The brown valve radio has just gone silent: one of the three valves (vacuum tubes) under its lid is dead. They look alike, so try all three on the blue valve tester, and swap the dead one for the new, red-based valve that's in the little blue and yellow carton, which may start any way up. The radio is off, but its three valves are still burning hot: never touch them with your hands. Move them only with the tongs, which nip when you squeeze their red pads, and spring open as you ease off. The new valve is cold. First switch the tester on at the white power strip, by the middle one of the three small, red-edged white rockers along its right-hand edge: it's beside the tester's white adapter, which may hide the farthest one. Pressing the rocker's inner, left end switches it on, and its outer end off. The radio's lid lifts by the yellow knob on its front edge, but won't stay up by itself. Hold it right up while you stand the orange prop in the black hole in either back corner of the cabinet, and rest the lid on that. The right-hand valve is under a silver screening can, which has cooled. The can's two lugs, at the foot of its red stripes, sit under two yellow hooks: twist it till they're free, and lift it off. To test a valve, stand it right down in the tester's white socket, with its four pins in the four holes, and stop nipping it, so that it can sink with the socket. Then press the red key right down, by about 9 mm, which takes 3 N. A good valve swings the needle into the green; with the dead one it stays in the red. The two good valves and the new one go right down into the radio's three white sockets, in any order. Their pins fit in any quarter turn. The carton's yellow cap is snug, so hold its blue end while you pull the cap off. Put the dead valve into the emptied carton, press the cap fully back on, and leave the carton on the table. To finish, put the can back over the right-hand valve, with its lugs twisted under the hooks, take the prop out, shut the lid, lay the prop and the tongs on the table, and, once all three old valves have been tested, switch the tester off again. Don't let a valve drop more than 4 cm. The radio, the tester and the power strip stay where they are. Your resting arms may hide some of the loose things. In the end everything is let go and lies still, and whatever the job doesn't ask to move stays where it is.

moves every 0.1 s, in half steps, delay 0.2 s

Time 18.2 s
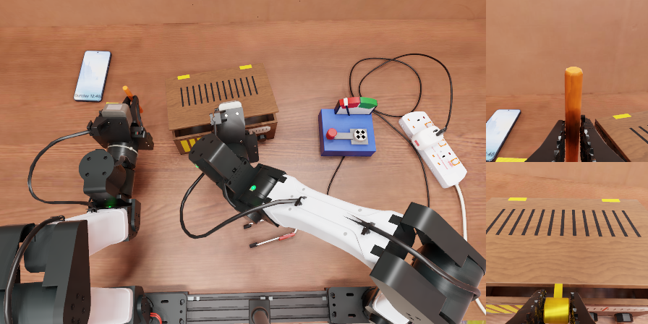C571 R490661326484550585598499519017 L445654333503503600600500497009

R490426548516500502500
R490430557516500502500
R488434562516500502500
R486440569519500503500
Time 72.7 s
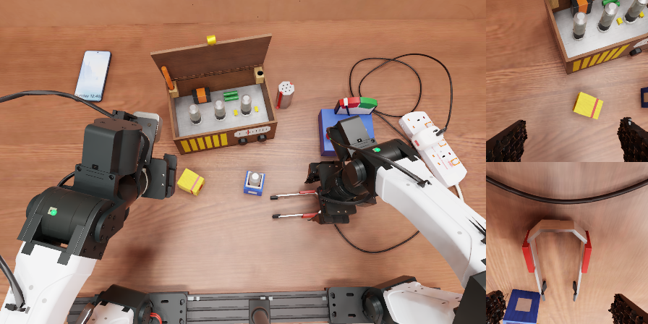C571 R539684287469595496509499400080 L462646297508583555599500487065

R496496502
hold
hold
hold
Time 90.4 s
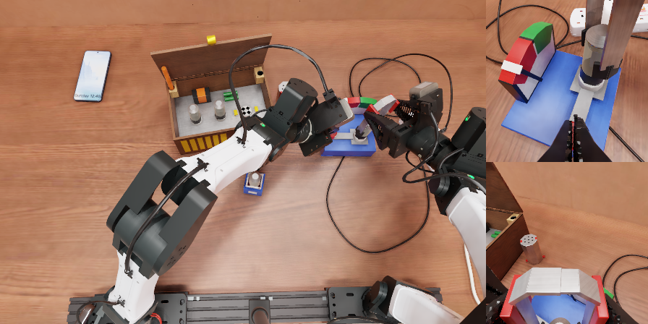C571 R569653329452537579587506549058 L553675325577558527533500406000

R501486502 L495544498
R501486502 L493538494
R501486502 L490534491493498505500
R501486502 L487534490493498505500
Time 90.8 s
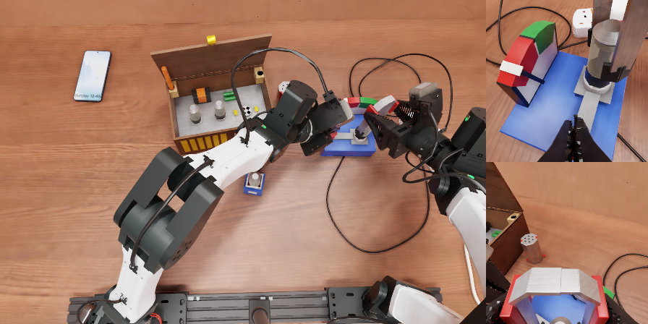C571 R569654329452537579587506549058 L554677326578556528533502406000

R501488502 L487536490493498505500
R501492502 L486536488492498506500
R501494502 L486536488492498508500
R501496502 L486534488492498508500
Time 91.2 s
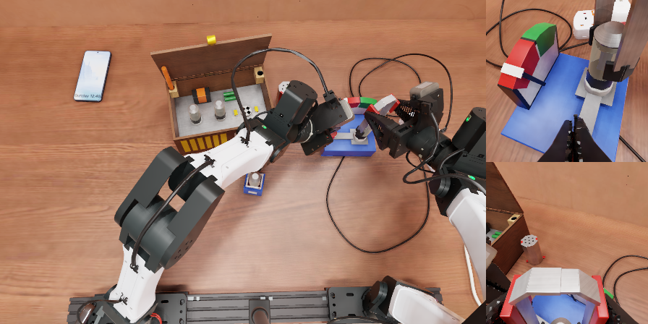C571 R569653329452537580587505549058 L554677327578555529533502406000

R501496502 L489530490494498507500
L491524493493498505500
L493518494495498504500
L497514497
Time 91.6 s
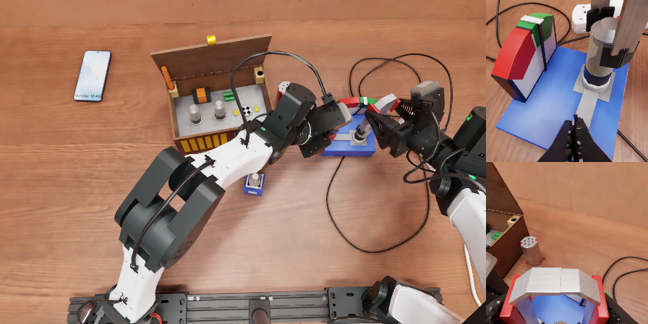C571 R569652329452536580587505549058 L553679326577557528533501406000

L495514498
L502456504505500496500
L510398513513500490500
L484404503508498492500
L459416496506498493500
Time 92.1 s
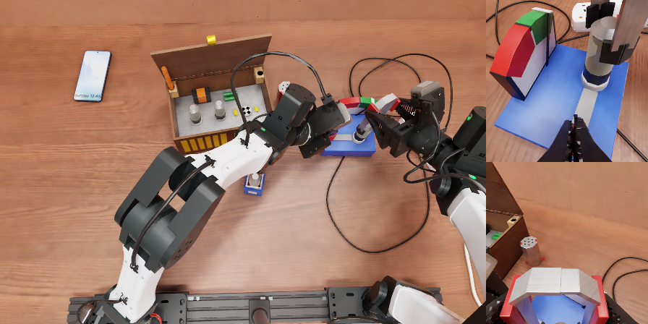C571 R569652329452536580587505549058 L553679325577558527534499406000

L450440480505500496500
L450456476506500498500
L474436491511502491500
L497416508518504486500
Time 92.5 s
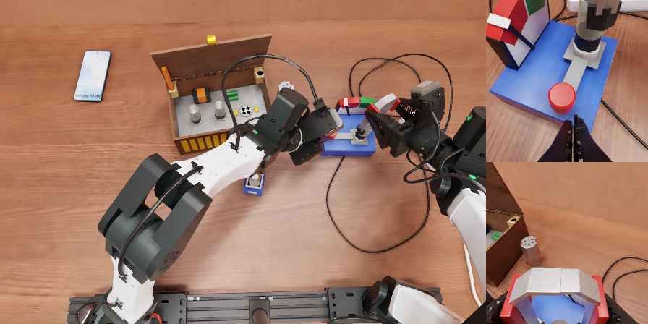C571 R569652329452536580587505549058 L545682318572565524536495407000

R500500500500500500478 L510406522521502482500
R500500500500500500478 L510408522519502483500
R500500500500500500488 L510410522519502483500
R500500500500500500493 L510410524519502483500
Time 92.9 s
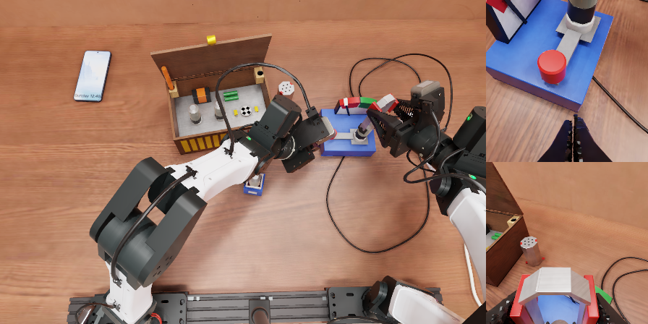C571 R569652329452536580587505549043 L543683317571566523535494407000

R500502500500500500493 L509420520518504486500
R500500500500500500494 L510442513513504490500
R500502500500500500504 L510466509508504492500
L509480507504502494500
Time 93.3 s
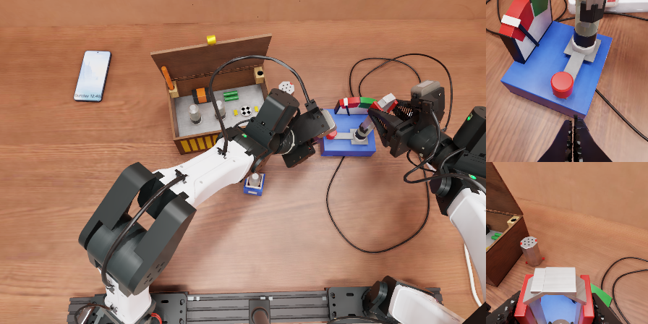C571 R569652329452536580587505549043 L543674319574561527535498406000

R500502500500500500490 L506488504
R500502500500500500504 L503492503
L501496502
hold
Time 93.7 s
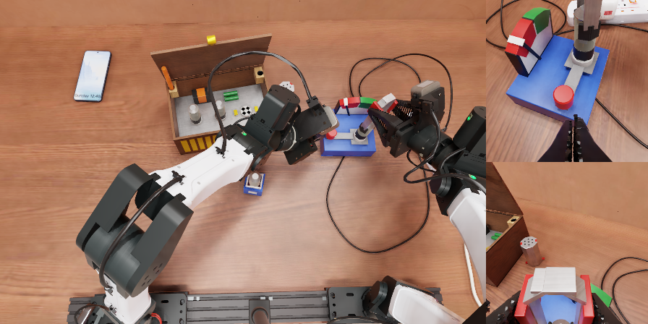C571 R569652329452536580587505549042 L544672319576559527534499406000

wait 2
L471494504501490502500
L441490506502480504500
R498482496506500498500 L396490501500466504500
R496462491512500497500 L365500495497456508500
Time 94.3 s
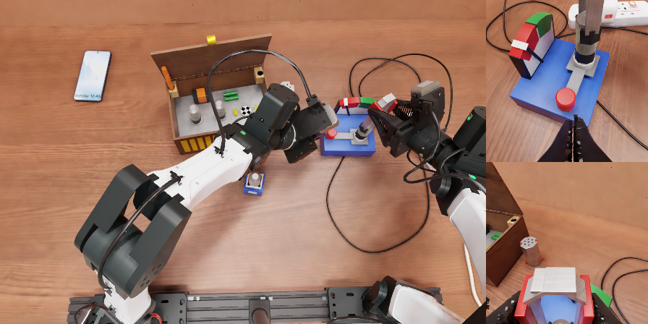C571 R569652329452536580587505549042 L542669320576557530536501407000

R498424494522500495500 L344512491491450510500
R499400498529500492500 L339514491490448511500
R497424512507500497500 L337514490489446509500
R492454521486500502500 L338514487487446510500
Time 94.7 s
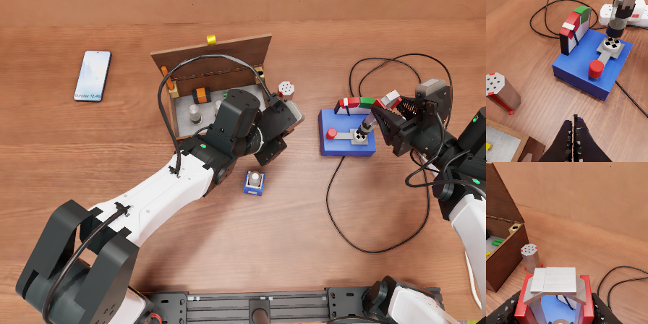C571 R568644328453531583587498550042 L519663320568557547556502417000

R455466528484496503500 L345516484486450508500
R424468535494494501500 L354516485487454506500
R381466536498492501500 L382522484489462505500
R364466537497494503500 L408528483487470506500
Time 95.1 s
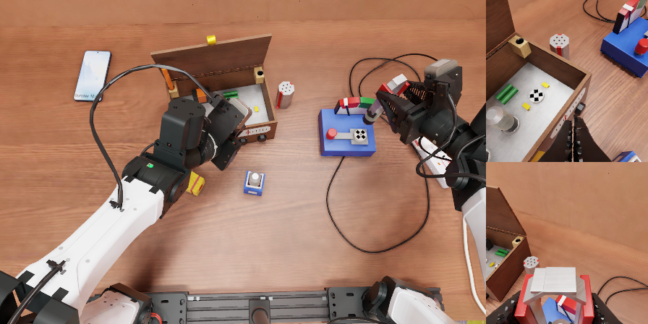C571 R563635331451533581585500552042 L494658319553559561575501434000

R354472541499496503500 L445536484487482506500
R353480544499498503500 L468540488487488506500
R354502546497500503500 L484544487487492506500
R352518547496500502500 L488544488487494506500
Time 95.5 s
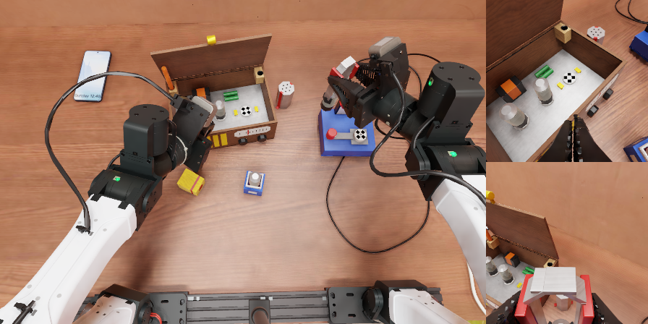C571 R536629335442532575579499561042 L485656318547558567582501442000

R356532545498502501500 L488544488487494506500
R358540544500502500500 L488544488487494506500
R385558547499502498500 L490536491489494505500
R413574551 L494524496493496503500
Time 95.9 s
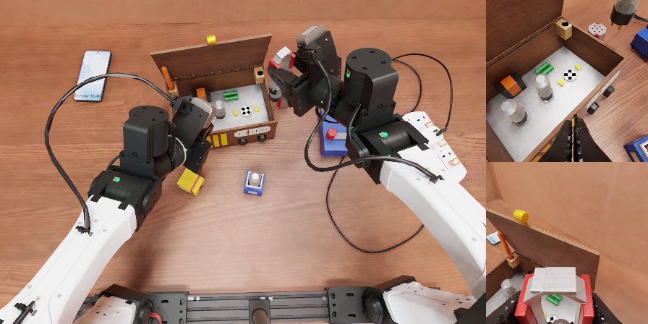C571 R509633341437530571575499567042 L484658317545561565582500443000

R463614545492506497500 L497516499
R494642535487506495500 L499512498
R507616517489504496500 L501510497
R509590500492504497500 L502504499
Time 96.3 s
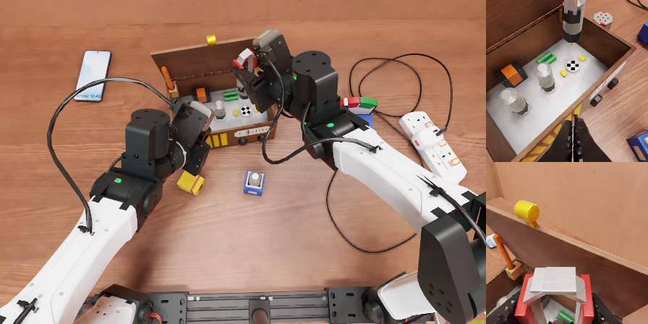C571 R499645349436529571574499567042 L483661317543563565583500445000

R510552498495504498500
R508532499495504498500
R510534498492504497500
R510534498492504497500
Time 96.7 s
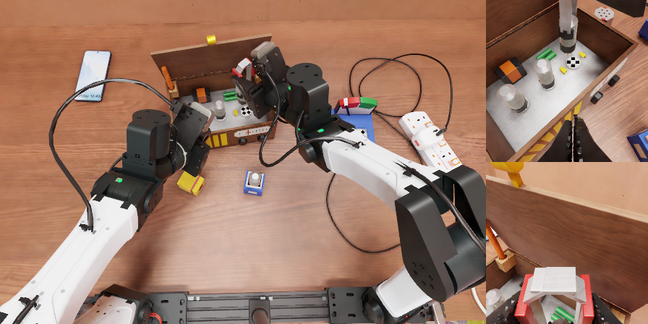C571 R499653349436529571574499567042 L483661317543563564583499445000

R510534498492504497500
R508530499495504498500
R504522500
R503514501
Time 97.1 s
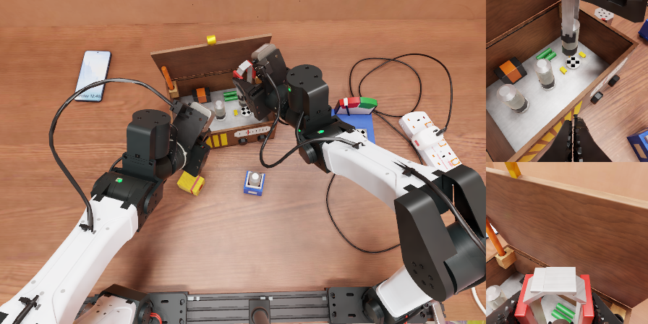C571 R500655348437531571575500566042 L483661317543563564583499445000

R501504502
hold
hold
hold
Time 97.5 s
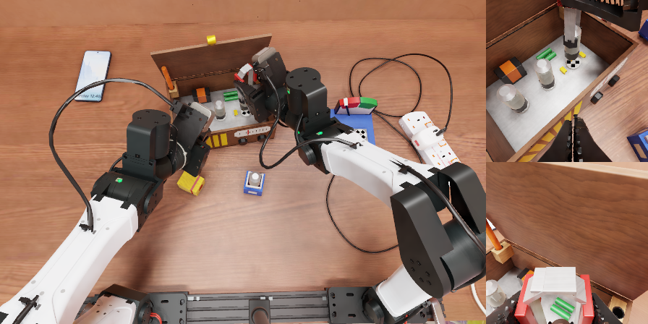C571 R500657349438532571576500566042 L483661317543563564583499445000

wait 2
R500508500497500499500
R500512500
R500518500497498497500
R500514500
R500508500
hold
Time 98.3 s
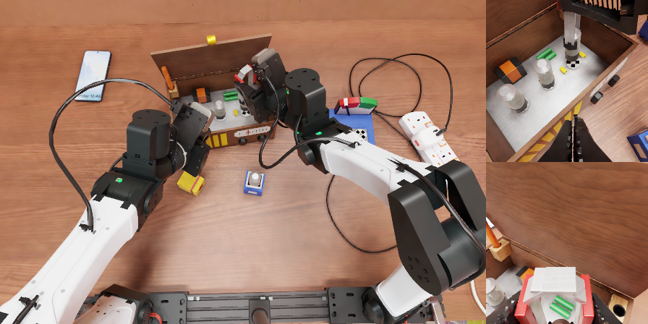C571 R500659349438534571576501565042 L483662317543563564583499445000

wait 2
R500506500499500498500
R500512500497500497500
R500514500
R500516500
R498516501497500497500
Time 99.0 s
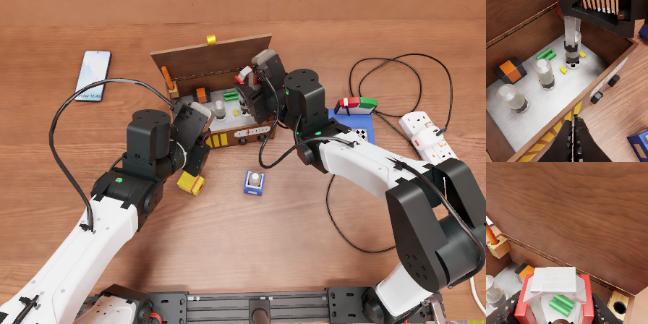C571 R500661349439535571576501565042 L483662317543563564583499445000

R500516500
R500508500
R499504498
hold
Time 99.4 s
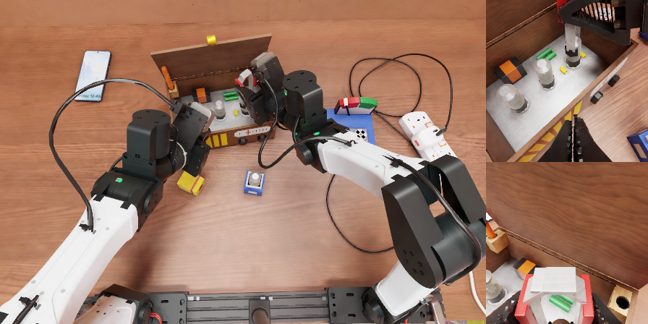C571 R500663349439536570576501565042 L483662317543563564583499445000

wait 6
R499502498500498500515 L484498494501502497500
R499502498500498500515 L469496489500504496500
R496470506505500502509 L443496483
R493438514513500505500 L426496475
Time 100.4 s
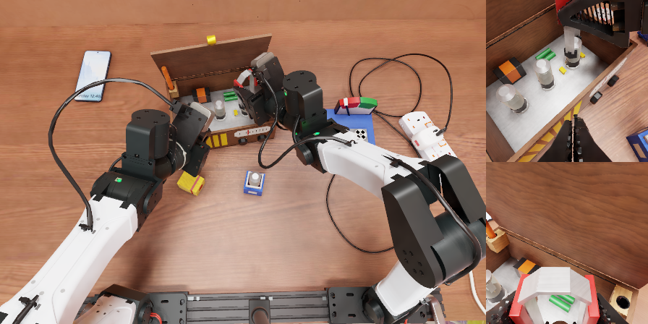C571 R500663349439536570576501565057 L481661317544563564584498445000

R493408514514500507500 L431498477503506501500
R492376512517500508500 L446500480503506503500
R488348498518500507500 L471500484503506503500
R485328485521500508500 L490500487503506503500
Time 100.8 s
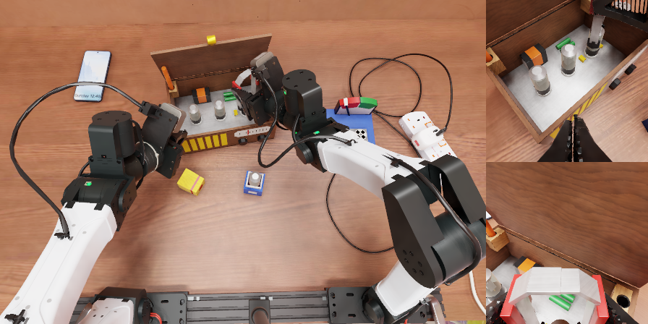C571 R500662349439539569576502565058 L468661315543564564585497447000

R459362465523498512500 L499500487
R433406451522498515500 L497502488
R412470458517498514500 L496502491
R412520468509502511500 L496502491
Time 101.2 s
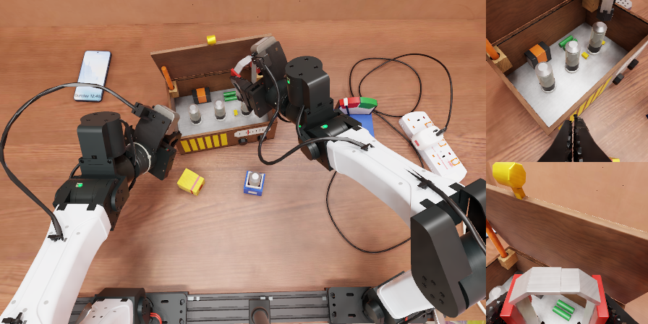C571 R496646346438531572575498566058 L468661315544563564583498445000

R449546503501506508500 L497502493
R484572522492506501500 L498504494
R502546519492504501500 L498502496
R505512511 L499502498
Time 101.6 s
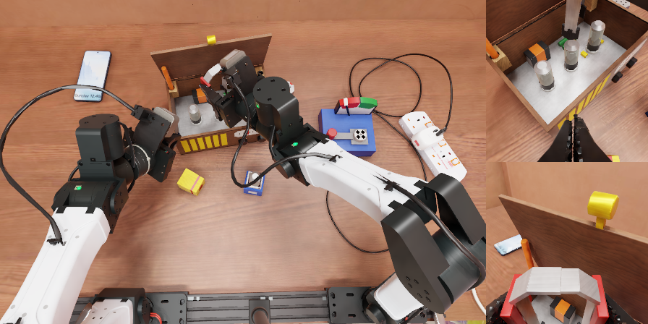C571 R484652343436526572574498567058 L467661314544563564583499444000

R503490507
R502488504
R502488504
R502490504
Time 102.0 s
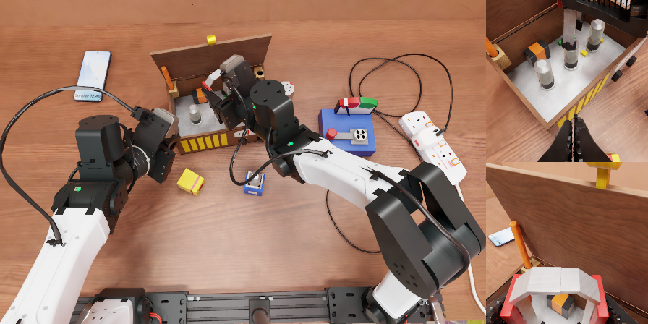C571 R485654344436527572575499566058 L467661313544563564583499444000

R501492502
R499492503
R498494501
R498494501
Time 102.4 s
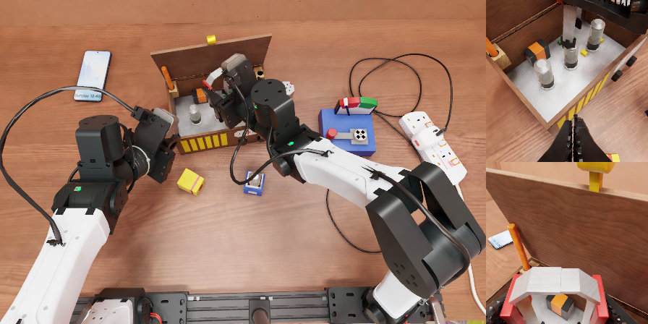C571 R485654345436527573575500566058 L467661313544563564583499444000

R498494501
R498494501
R498494501
R498494501
R498494501
R498494501
R498494501
R498494501
R498494501
R498494501
R500494500
R498494501
R498494501
R498494501
R500496500
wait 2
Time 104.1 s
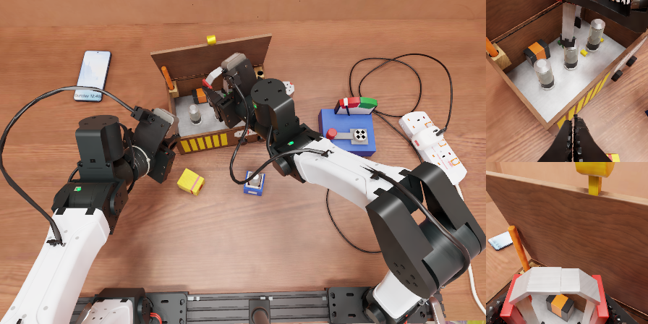C571 R485654345436526573575500566058 L467661313544563564583499444000

R498510501
R499520503497500499500
R499538503494500496500
R497556503491500493500
R497568503490500491500
R497568503490500491500
